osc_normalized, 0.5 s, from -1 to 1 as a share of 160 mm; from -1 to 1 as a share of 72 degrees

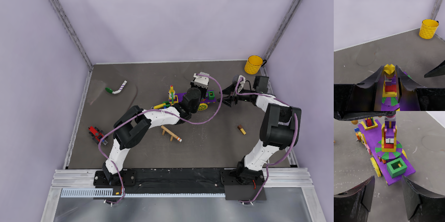R 386 -235 131, 36 91 -20, 93 -36 1, 48. L 423 -141 201, 91 -41 0, -41 -91 1, 18. Camera -162 12 954, 49 4 -87, 0 -100 -4

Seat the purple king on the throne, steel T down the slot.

[0.002, -0.002, -0.002, -0.002, 0.000, -0.001, -0.08, 0.000, 0.002, -0.003, 0.000, 0.000, 0.000, 1.00]
